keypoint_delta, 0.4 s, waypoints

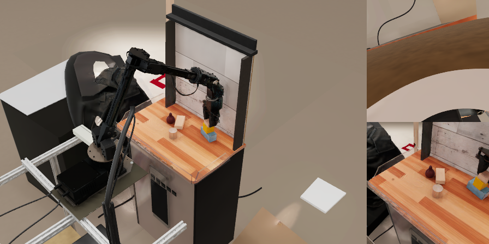R 89 902 1113, 1 100 1, 45 1 -89, 29. Camera 975, 0 63 78, 100 0 0

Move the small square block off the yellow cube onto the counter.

R491476491507499492497500512
